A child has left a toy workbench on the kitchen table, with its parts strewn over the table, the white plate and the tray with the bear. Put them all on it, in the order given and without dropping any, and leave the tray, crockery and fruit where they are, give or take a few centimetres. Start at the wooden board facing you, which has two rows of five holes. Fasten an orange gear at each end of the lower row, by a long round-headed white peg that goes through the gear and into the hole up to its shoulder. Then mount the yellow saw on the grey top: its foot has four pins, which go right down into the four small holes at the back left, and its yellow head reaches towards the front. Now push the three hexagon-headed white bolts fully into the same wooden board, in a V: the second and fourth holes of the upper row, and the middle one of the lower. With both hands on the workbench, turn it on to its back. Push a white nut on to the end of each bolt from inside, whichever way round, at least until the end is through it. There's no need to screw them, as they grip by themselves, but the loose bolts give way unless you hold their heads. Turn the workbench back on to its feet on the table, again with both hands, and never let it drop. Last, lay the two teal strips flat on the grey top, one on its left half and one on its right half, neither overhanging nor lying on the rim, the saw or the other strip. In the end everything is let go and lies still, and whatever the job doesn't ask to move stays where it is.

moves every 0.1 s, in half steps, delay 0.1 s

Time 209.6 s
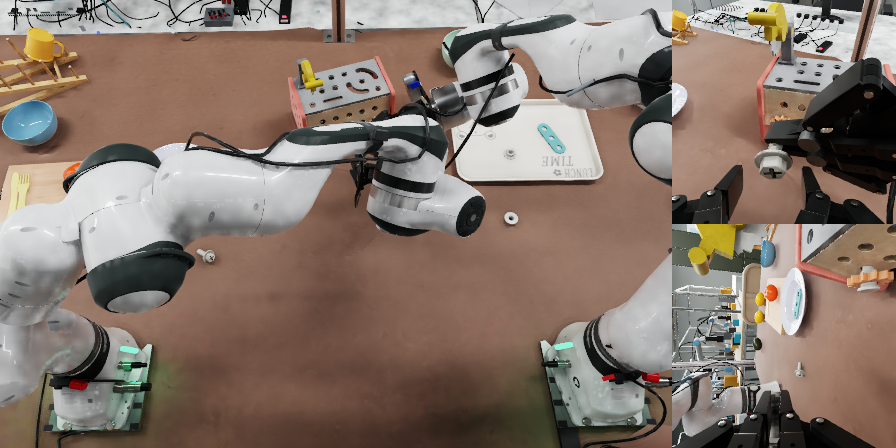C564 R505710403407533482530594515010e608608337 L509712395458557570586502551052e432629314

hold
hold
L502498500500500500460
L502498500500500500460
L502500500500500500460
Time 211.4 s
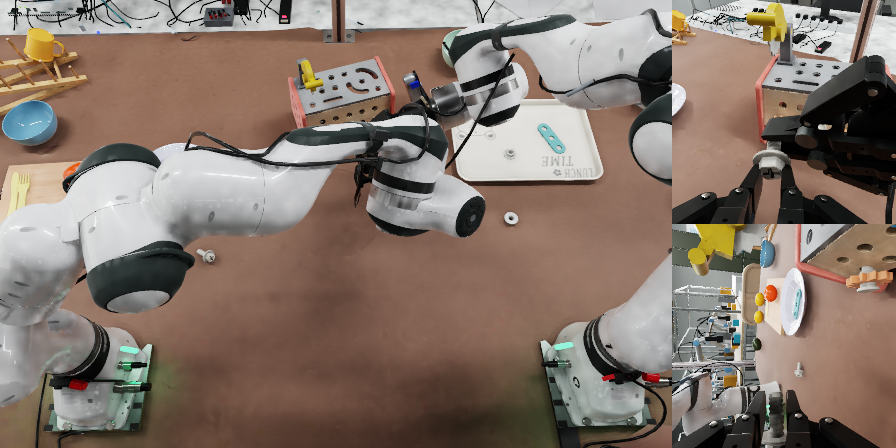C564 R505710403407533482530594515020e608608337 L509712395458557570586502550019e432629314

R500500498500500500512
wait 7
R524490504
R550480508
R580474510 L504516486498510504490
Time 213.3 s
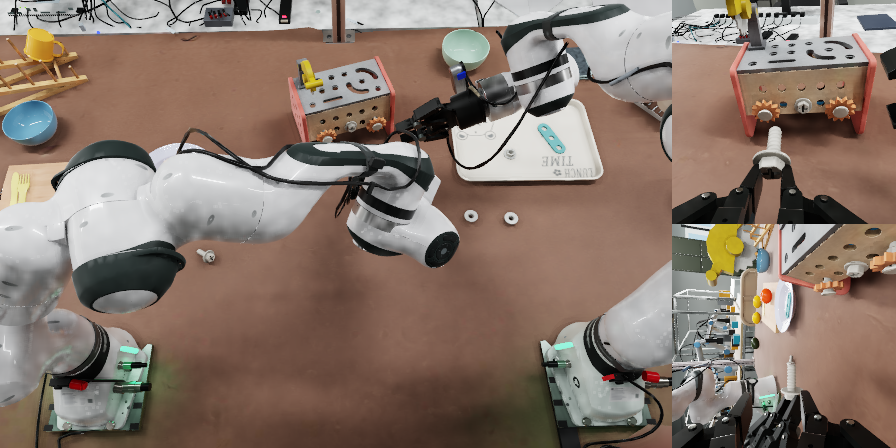C564 R531708406407533483531594513045e616604333 L509723394470555578595510529019e429626313

R568486490 L462526578494524514490
R540486488 L464522582494522514490
R518486486504496502500 L468520578496520512490
R508488486504494502500 L470516578496518510490
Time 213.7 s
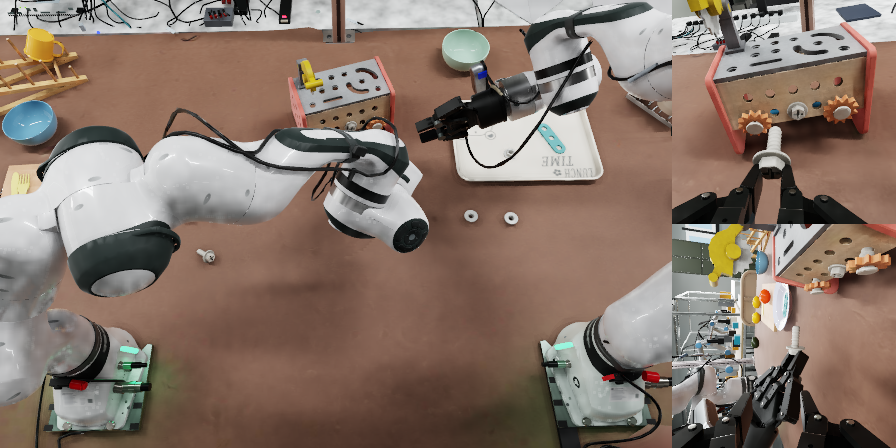C564 R540708407407533484531594512045e619603333 L504728405477556580597516517019e426624318

R508488486504494502500 L474512572498516510490
R508488488504496502500 L478506564498514510490
R508490492 L482502554498510508490
R508492496 L490498542500508506490
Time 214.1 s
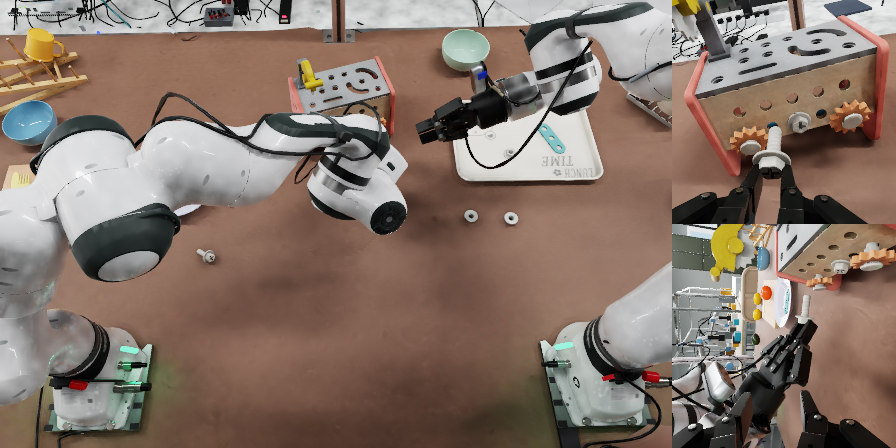C564 R540707406407533482530594514045e619603332 L500732416481557580598519509019e425624322

R508494498 L494498536500506506490
R504498500 L496496532500504504490
L496498530
L496498532
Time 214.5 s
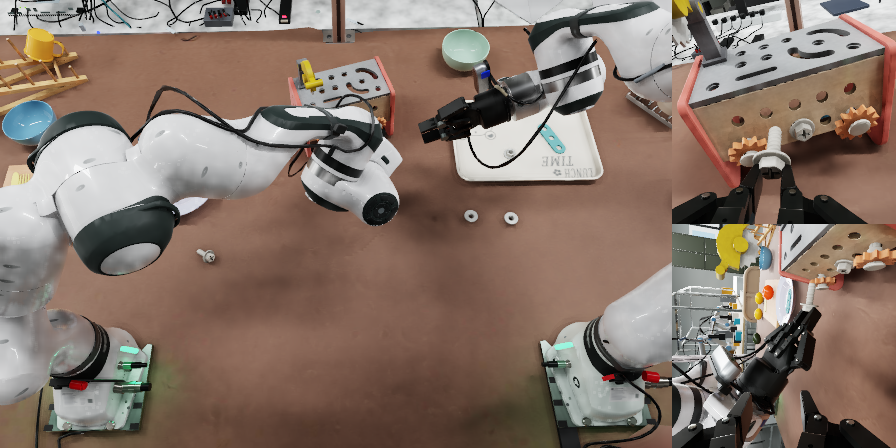C564 R541706405407532482530594515045e620602331 L499732419483557580598520507019e424624323

L496498532
L496500534502504506490
L498500534502504506490
L500502528
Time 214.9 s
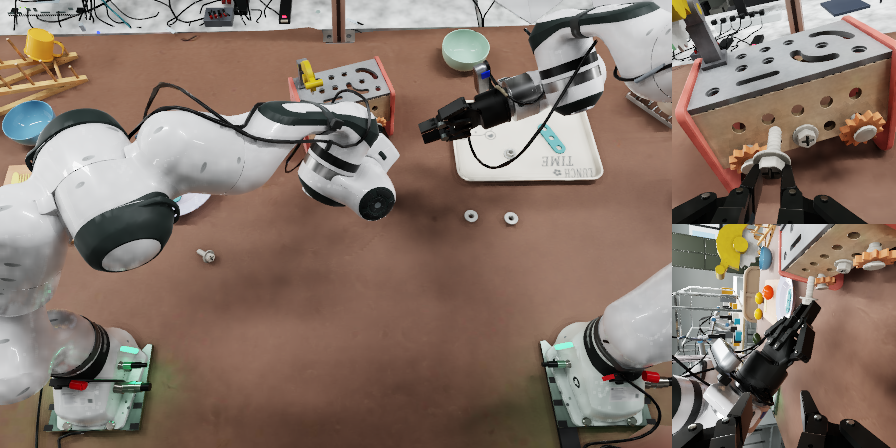C564 R541706405407532482530594515045e620602331 L497732422483557580598520506019e423624324

L502502522
L506502518
L506500516
L506500516
L506500516
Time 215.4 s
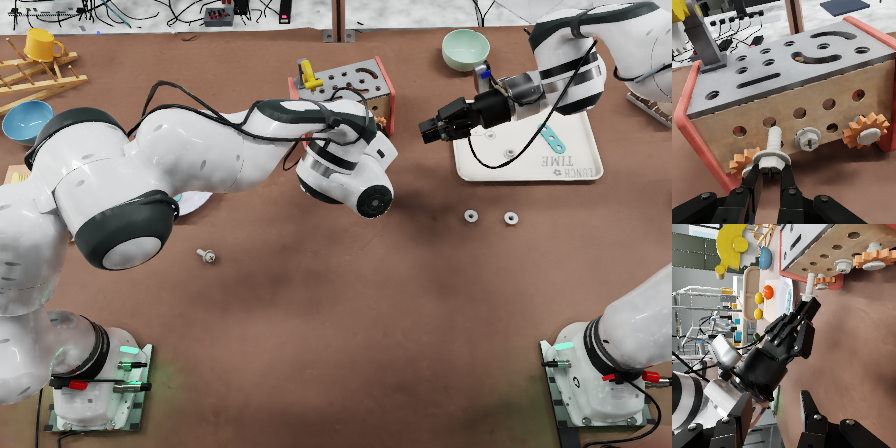C564 R541706405407532482530594515045e620602331 L497732423483557580598521506019e423624325

L506500516
L508500514
L512500510
L512500508
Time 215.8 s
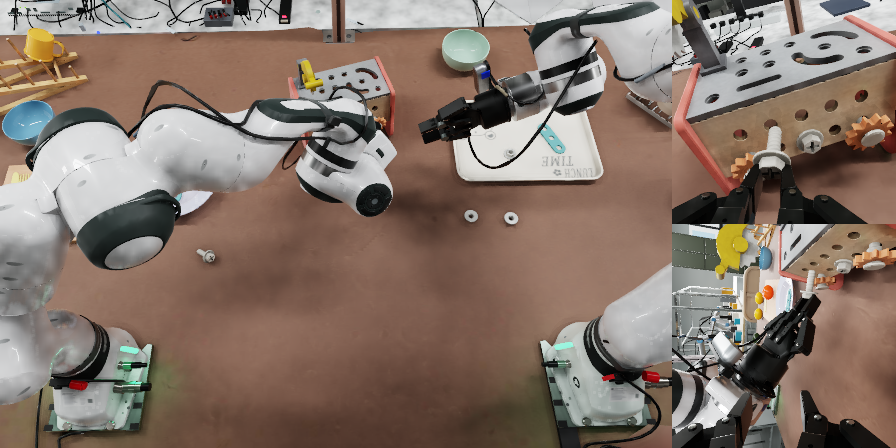C564 R541706405407532482530594515045e620602331 L496733425483557581597522505019e424624325

L508500504
L504498502
hold
hold
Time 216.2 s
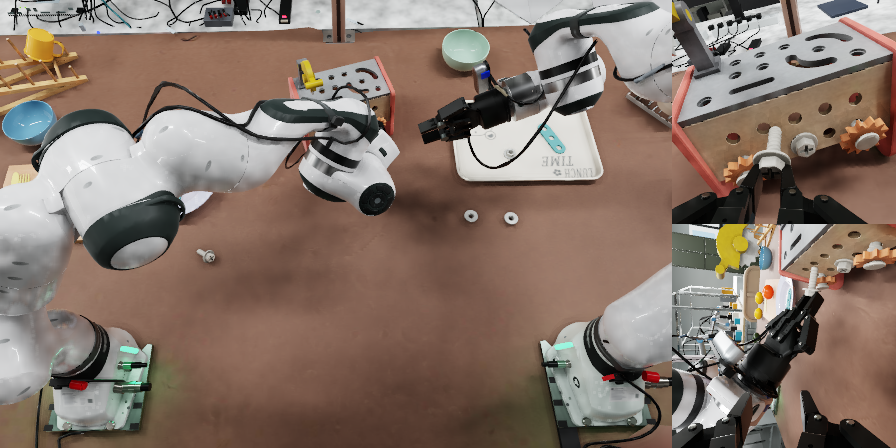C564 R541706405407532482530594515045e620602331 L498733426483556581597522505019e424626325

L498498498
L496498496
L496498496
L496498496
L496498496
L496498498
L496498498
L496500498
L496500498
L496500498
L496500496
L496500500500498494490
L496502504500496490490
L494504508502494484490
L496504510502494482490
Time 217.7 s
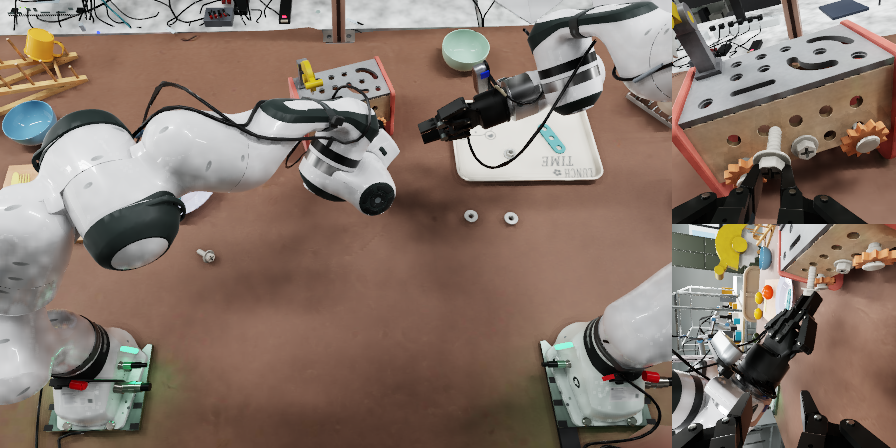C564 R541706405407532482530594514045e620602331 L497732426483556581598521506019e425626325

L496506508500496484490
L494508504500498488490
L492510500500500490490
L492510498500502492490
